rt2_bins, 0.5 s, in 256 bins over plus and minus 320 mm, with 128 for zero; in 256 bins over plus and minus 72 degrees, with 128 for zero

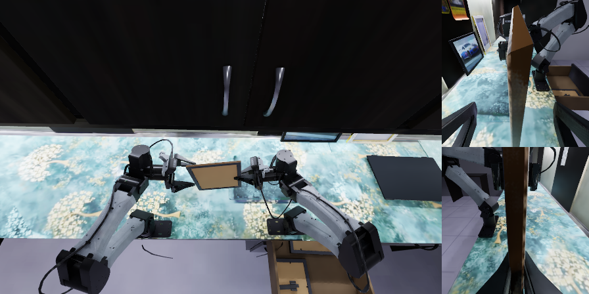R 146 -69 415, -2 99 -12, 100 2 1, 11. L 144 103 451, 0 -99 -12, -100 0 1, 79. Camera -158 13 1112, 53 -3 -85, -2 -100 2

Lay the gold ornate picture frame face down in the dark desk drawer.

0 107 119 122 126 138 148 255 128 133 130 128 127 128 46
